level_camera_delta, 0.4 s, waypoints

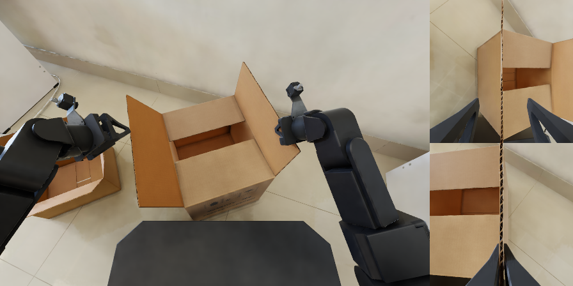R 180 445 300, -28 83 49, 94 12 32, 4. L -246 413 258, 34 77 54, 81 -53 26, 58. Base. Camera 863, 0 87 50, 100 0 0

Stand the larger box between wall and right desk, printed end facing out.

R500500500500500500496 L534547511498500498501
